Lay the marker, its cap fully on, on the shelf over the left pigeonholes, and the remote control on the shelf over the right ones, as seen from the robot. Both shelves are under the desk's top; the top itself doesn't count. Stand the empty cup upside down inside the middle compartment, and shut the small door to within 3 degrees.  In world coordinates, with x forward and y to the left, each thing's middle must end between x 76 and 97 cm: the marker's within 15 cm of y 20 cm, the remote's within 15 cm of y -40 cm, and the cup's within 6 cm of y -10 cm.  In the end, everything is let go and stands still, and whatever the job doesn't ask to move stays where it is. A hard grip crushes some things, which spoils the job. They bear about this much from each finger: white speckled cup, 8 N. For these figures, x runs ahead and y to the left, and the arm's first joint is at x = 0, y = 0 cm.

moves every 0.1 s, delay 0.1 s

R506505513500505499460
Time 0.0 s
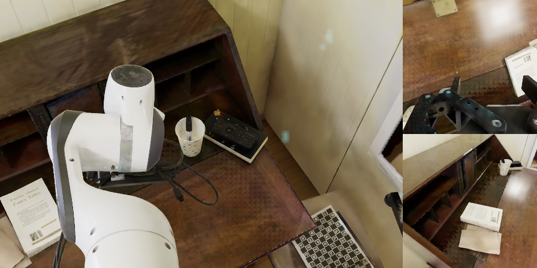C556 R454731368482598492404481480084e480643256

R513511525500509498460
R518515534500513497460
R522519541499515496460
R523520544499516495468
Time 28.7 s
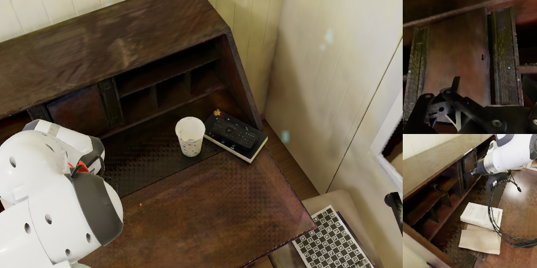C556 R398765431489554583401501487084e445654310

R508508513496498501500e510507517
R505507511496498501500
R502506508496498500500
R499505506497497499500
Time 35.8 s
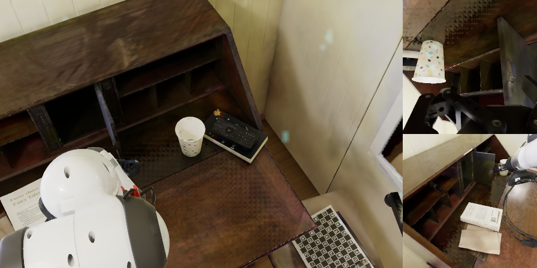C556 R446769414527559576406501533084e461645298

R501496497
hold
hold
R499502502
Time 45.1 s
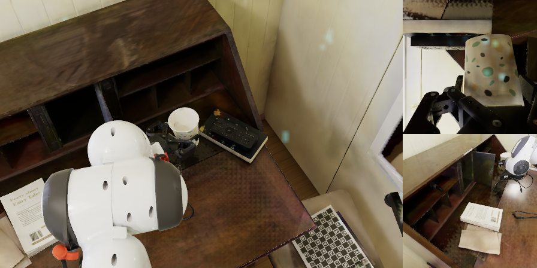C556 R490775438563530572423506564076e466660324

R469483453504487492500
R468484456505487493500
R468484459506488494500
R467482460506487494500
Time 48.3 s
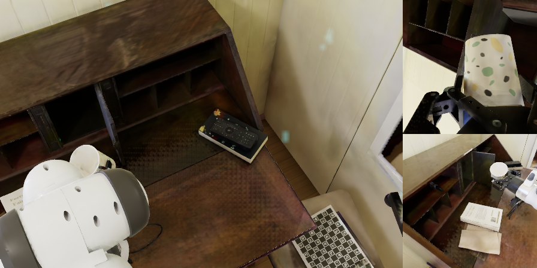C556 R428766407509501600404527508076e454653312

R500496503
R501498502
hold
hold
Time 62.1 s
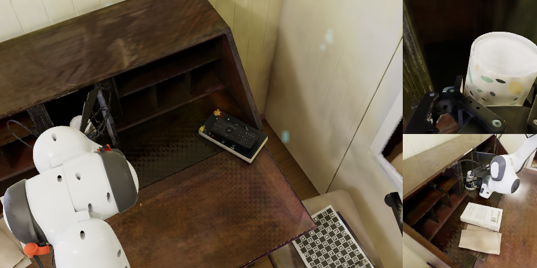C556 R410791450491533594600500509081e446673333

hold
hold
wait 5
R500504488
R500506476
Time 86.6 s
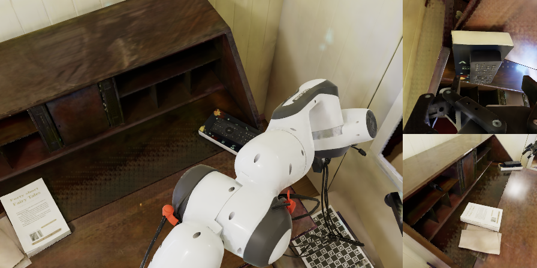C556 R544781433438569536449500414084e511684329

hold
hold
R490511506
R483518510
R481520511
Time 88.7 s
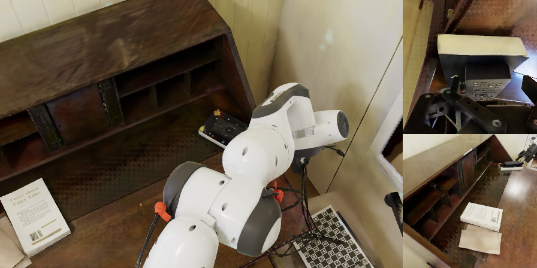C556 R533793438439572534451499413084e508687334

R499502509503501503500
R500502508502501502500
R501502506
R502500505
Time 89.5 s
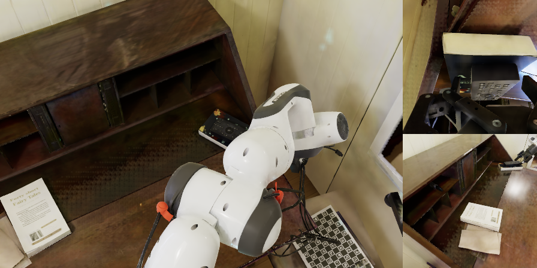C556 R532794440438570536449500414084e508689335

hold
R499500498
R498500498
R498500498
R498500498
R499500498
R499500498
R499500498
R499500498500500500460
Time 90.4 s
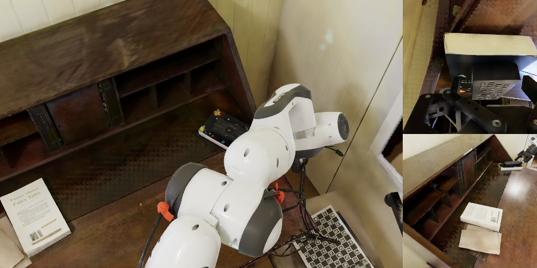C556 R533794441438570537449500414084e508689334

R499500498500500500460
R499500498500500500460
R499500498500500500460
R499500498500500500460
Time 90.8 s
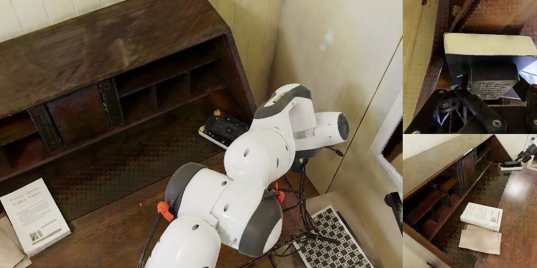C556 R533794441438570537449500414061e508689334

R499500498500500500460
R499500498500500500460
R499499498500500500460
R499499498
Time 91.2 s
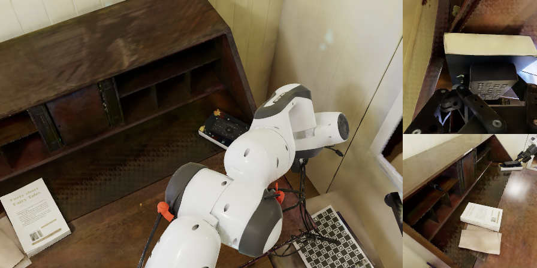C556 R533794440438570537449500414059e508689334

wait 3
R498480499
R497461500
R483450502500505500490
R468444504500511501490
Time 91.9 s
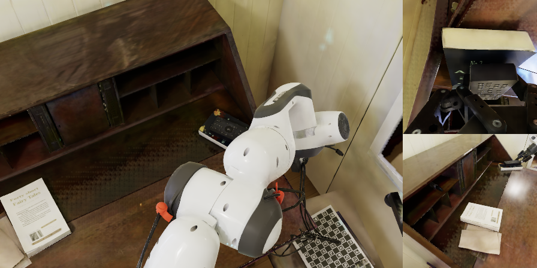C556 R532790440438569537449501414059e507686333

R456453504499515501490
R450464504499518500490
R450473503498519499490
R463481500498516499490
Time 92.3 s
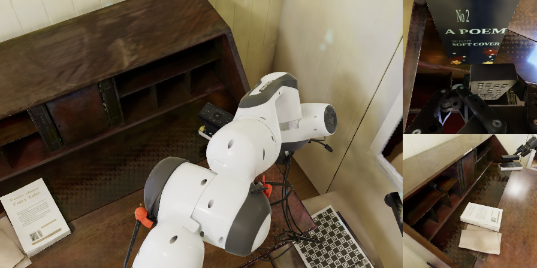C556 R521778442441568544441501419059e500674329

R466481500498516499490
R467479502499517500490
R464476505500519500490
R471478506500515499490
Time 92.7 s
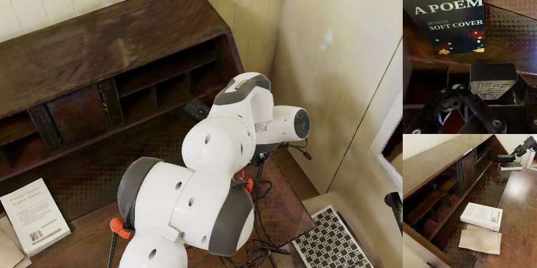C556 R508775442447568550431500428059e492665324

R469477506500515499490
R468475507500517500490
R466474509500518500490
R471476508500515500490
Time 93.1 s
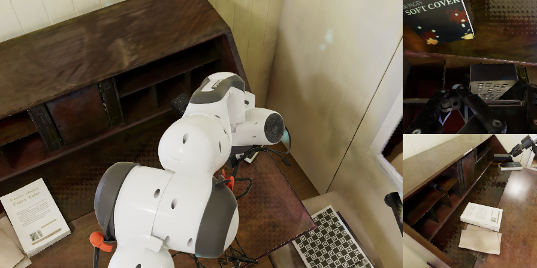C556 R497771442454568557422500437059e485659320

R474476508500514500490
R479477509500513501490
R483478510501513501490
R485479510501511501490
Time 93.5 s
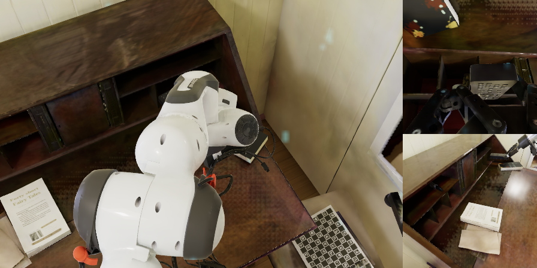C556 R488768442461569560416500445059e479655317

R488481511501510501490
R491482511501509501490
R493482512501508501490
R493482512501508501490
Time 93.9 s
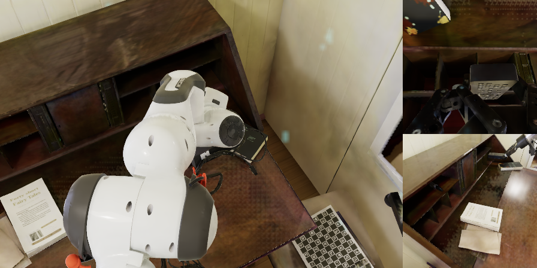C556 R484766442464569563413500450059e477654315

R493482512502507501490
R492482512502507501490
R494483512502507501490
R497484512502506501490
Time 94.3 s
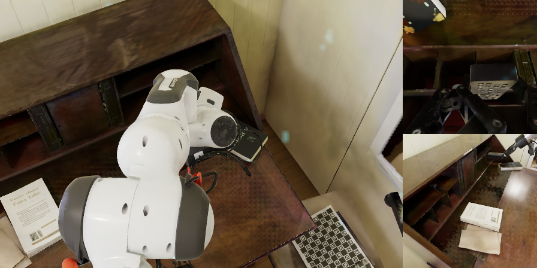C556 R481765443466569564412500453059e476653314

R499485512502505501490
R501485512501504501490
R501486512501504501490
R501485512501504501490
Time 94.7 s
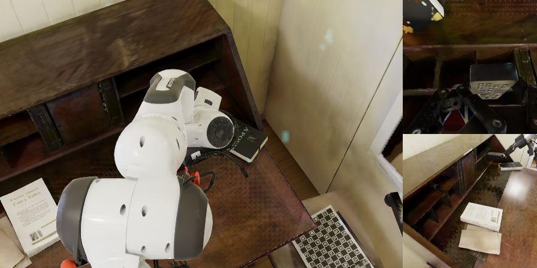C556 R480765443467569564411500455059e475653314

R501487512502503501490
R500490510
R501495507
R502500505
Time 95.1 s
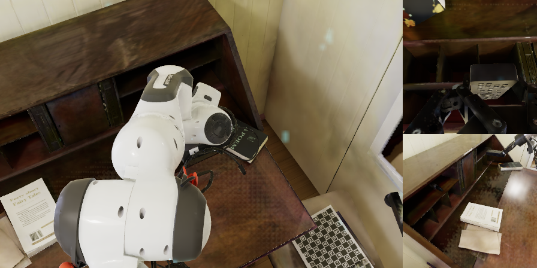C556 R480761445468568566410500457059e475652313

R502502503
R501503502
R501504501
R501504501
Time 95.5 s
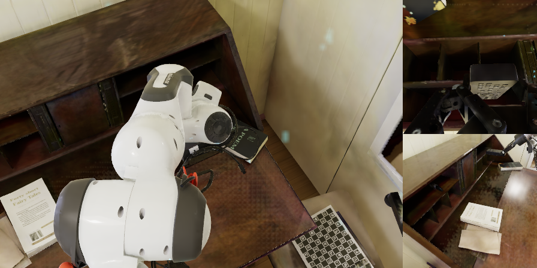C556 R481760445469568566409500458059e475652313

R500503501
R500502502
hold
hold
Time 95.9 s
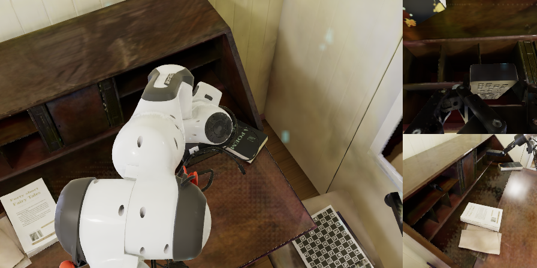C556 R481761445469568566409499458059e475653314

hold
hold
hold
R494501513
R488502527
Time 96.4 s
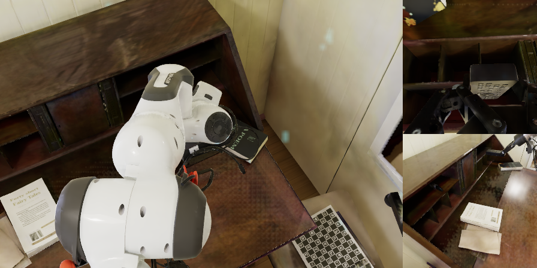C556 R481761446469568566409499458059e475653315

R485503536
R483506543
R483508546
R484508546
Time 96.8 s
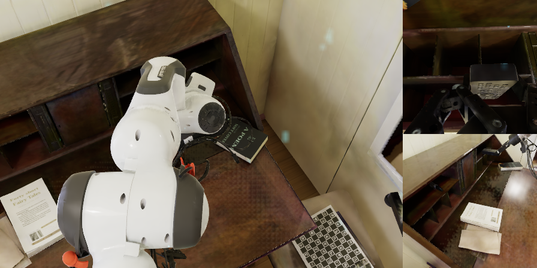C556 R476761455468567567410500457059e474656320

R484508548
R484508549
R486507547
R488508543
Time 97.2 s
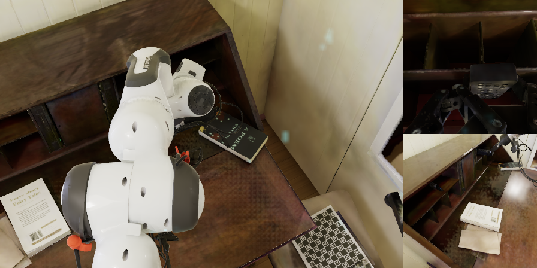C556 R470762467467567567410500456059e472663328

R490509537
R492509531
R495509526
R497507521
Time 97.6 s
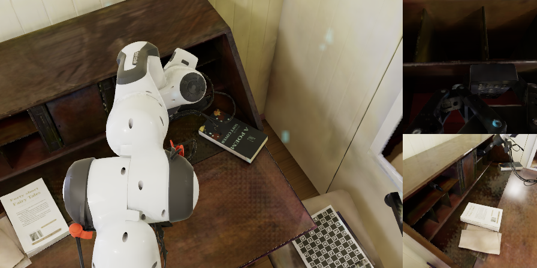C556 R465763477467567567410500456059e470670334

R499506515
R500506512
R500507510
R500509509
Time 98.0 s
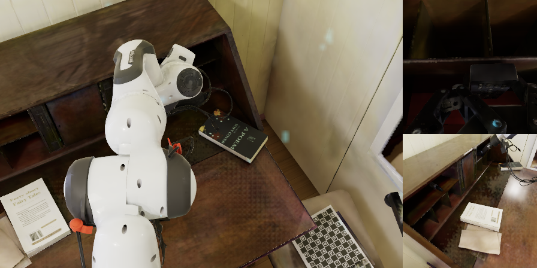C556 R464764482468567567410500456059e469674337

R500510508
R500510508
R501509506
R502506505
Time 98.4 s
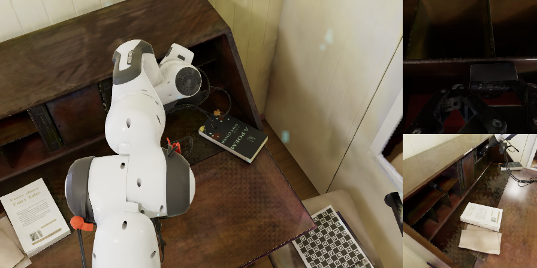C556 R463766484468567567410500456059e469676339

R502505503
R503504501
R503504500
R503504499497501499490
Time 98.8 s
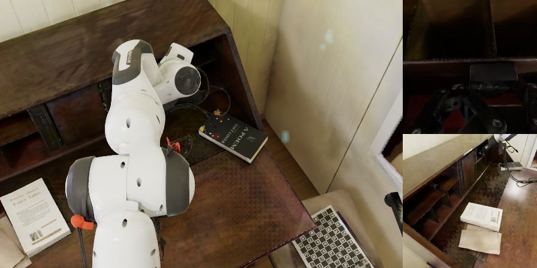C556 R463766485468567567410500456059e468677340

R503503500
R502502500
hold
hold
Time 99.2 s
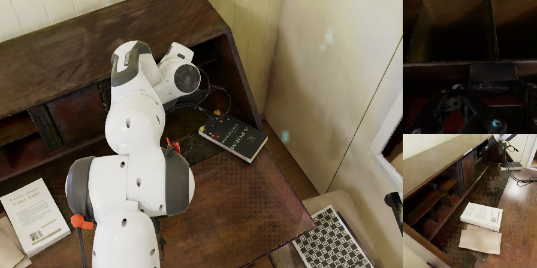C556 R464767485469568566410500457059e468677340

hold
R500501499500500500519
R499501499500500500519
R500501499500500500519
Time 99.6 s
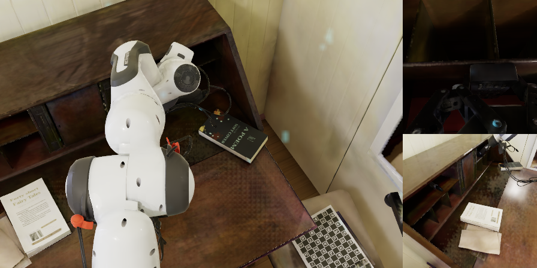C556 R464767485469568566409500457062e468677340

R500501499500500500513
hold
hold
hold
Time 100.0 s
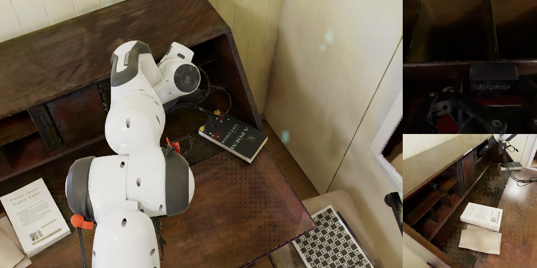C556 R464767485469568566409500458078e468677339

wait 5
R506487486
R512474473
R518469460
R521467450
R520472446
R512481454
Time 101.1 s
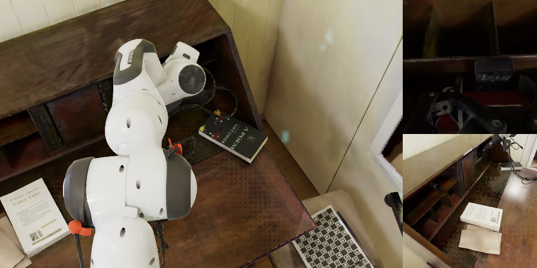C556 R469761479471568567409501459078e470671335

R507486457
R503490462500497501500
R502491465500497502500
R503491468500497502500
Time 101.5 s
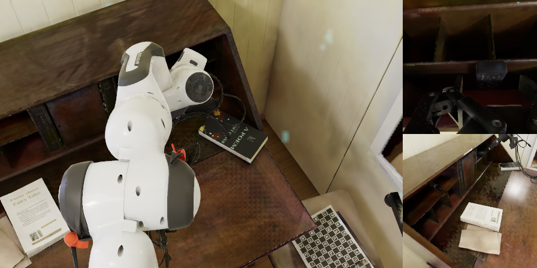C556 R474758470472569567408501460078e471663328

R502490472501497502500
R500490476501496502500
R499490479501496502500
R498490481501496502500
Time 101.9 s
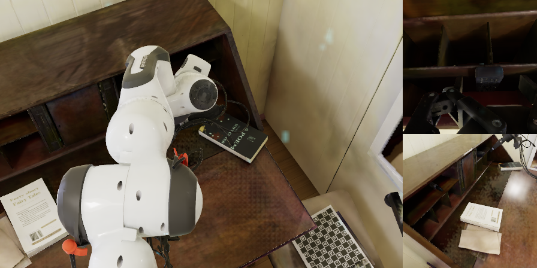C556 R476758464472569567408501460078e472660324

R497490482501496502500
R497490482501496502500
R496490484501496502500
R495490487501497503500
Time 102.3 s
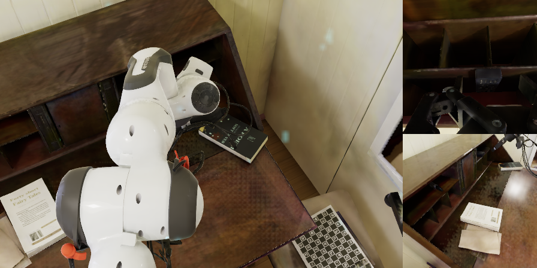C556 R477757462472570566408502460078e472658322

R494491490501497503500
R494491491501496503500
R494492492501496503500
R494492492501496503500
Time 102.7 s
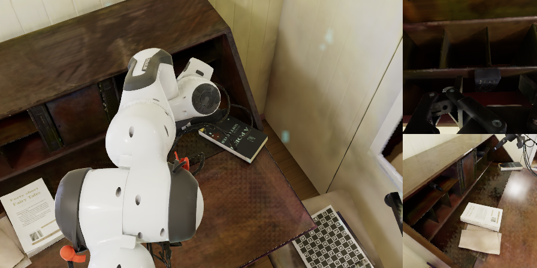C556 R477757460472570566408501460078e472658322

R496492494501497502500
R497494495
R498497497
R498500499
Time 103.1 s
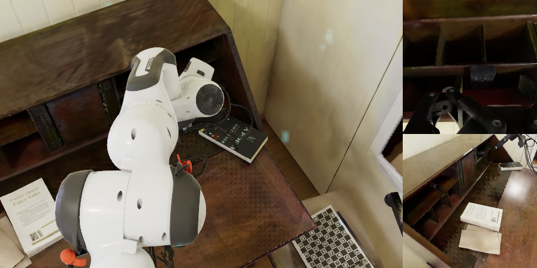C556 R476755459469568566410500457078e473656320

R499502500
R500502501
R501502502
R501501502
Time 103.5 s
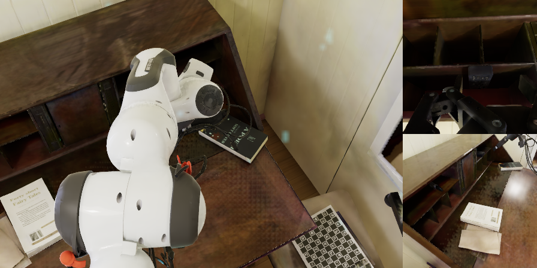C556 R476754458468568566410499457078e473656319

R501501502
R501501502
R501501502
R501501502
R501501502
R501501502
R501501502
R501501502
R501501502
R501501502
R501500503
R501500503
R501499503
R501500502
hold
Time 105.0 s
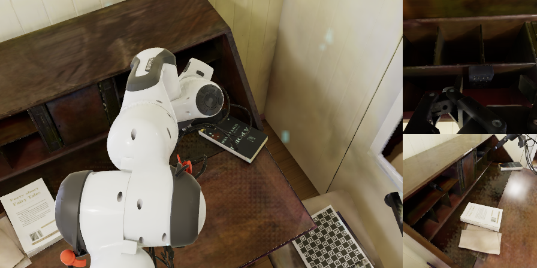C556 R476755459468568566410499457078e473656319

done
